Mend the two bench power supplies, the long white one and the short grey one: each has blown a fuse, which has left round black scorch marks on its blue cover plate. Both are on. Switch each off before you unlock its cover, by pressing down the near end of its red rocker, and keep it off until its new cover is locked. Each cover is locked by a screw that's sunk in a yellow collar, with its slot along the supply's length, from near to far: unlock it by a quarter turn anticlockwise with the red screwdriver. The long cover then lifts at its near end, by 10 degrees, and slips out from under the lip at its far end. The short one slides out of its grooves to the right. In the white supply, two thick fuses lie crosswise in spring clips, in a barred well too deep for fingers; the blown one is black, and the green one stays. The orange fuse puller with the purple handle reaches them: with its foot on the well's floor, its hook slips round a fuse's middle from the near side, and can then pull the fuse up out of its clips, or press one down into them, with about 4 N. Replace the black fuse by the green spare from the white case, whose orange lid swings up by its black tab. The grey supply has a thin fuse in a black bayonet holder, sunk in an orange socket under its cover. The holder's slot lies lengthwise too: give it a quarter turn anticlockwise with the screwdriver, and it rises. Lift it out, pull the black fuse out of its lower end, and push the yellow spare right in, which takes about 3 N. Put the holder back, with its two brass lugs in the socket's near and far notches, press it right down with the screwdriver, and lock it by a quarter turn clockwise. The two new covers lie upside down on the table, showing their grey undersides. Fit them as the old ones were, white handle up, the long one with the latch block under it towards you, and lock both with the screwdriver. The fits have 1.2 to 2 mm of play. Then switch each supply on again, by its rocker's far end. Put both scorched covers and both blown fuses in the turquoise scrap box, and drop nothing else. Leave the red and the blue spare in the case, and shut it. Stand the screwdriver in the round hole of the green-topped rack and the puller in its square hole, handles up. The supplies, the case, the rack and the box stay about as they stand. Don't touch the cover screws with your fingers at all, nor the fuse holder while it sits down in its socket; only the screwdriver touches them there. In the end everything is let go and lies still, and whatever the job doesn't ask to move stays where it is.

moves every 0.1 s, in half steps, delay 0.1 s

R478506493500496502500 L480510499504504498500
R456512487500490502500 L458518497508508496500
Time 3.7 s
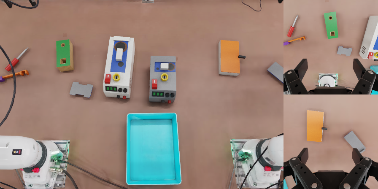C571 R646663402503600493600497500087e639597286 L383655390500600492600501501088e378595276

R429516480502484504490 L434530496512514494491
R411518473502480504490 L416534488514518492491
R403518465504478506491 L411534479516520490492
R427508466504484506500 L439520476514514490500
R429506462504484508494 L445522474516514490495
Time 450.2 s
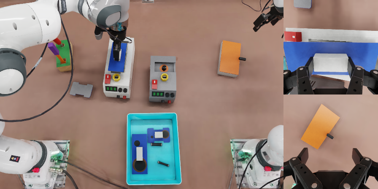C571 R636696397500600500593500538087e638596281 L466724379489597476503524597064e399616311

L502512502
L502510502
L502510502
L502508502498502498490
L502506504
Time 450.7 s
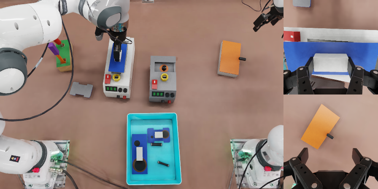C571 R636696397500600500593500538087e638596281 L466725378489596476503524597064e399616311

L502502504
L504500504
L506500504
L510500504
L512500504
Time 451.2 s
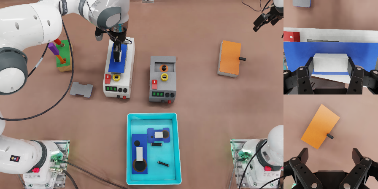C571 R636696397500600500593500538087e638596281 L466726378489596475503525597064e399617312

L512502506500502496490
L514502506
L510506506500502492490
L506506506498502490490
L504508506498500488490
L502508502498500486490
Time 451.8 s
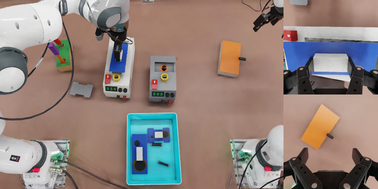C571 R636696397500600500593500538087e638596281 L467727380491597477505524597064e398617312

L502508496496498486490
L502508490496498488490
L502506488496498490490
L502506486496500494490
L502504486
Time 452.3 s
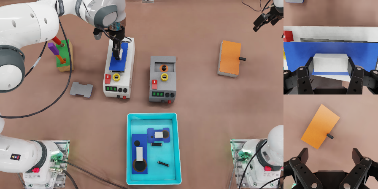C571 R636696397500600500593500538087e638596281 L467727381496597476506524597064e396617313

L502504484
L502504486
L502504486
L502504486
L502504486
L502504486
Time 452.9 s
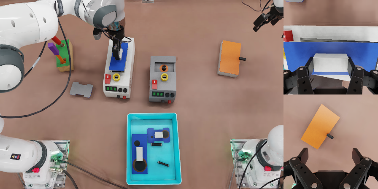C571 R636696397500600500593500538087e638596281 L467727381497597476506524597064e396617313

L502504486
L502504486
L502506488
L502506490500500498490
L500508494
L500508500
L500510504502500500490
L500510510
